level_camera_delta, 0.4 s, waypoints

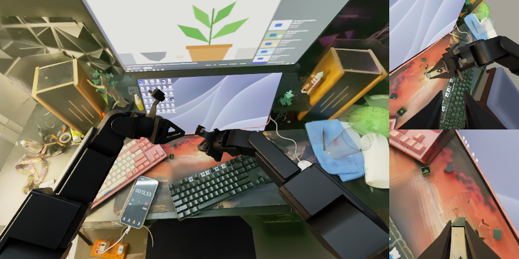R 23 609 284, -62 74 24, 34 -2 94, 16. L -51 448 259, 81 56 16, 52 -58 -62, 28. Base. Camera 655, -1 86 51, 100 1 0

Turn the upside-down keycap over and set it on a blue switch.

R498473492516510524498 L523519503499500499502 B500500500
